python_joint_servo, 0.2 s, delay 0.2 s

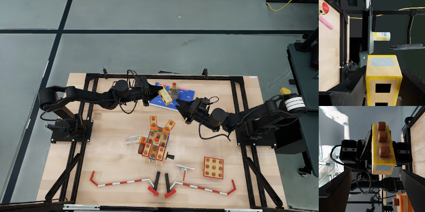R joints 5 81 29 52 35 89, 70 -62 241, 51 86 0, 1 -1 -100, 54. L joints 23 89 38 48 6 -90, 150 23 233, 27 -96 -6, 3 -5 100, 31. Camera -307 13 1034, 42 1 -91, 2 -100 0
right.servo_j([0.081, 1.412, 0.510, 0.904, 0.613, 1.554])
right.gripper.move(0.054)
left.servo_j([0.396, 1.560, 0.670, 0.836, 0.101, -1.576])
left.gripper.move(0.031)

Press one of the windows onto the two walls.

right.servo_j([0.065, 1.434, 0.525, 0.913, 0.598, 1.553])
right.gripper.move(0.053)
left.servo_j([0.380, 1.575, 0.661, 0.896, 0.107, -1.573])
left.gripper.move(0.000)
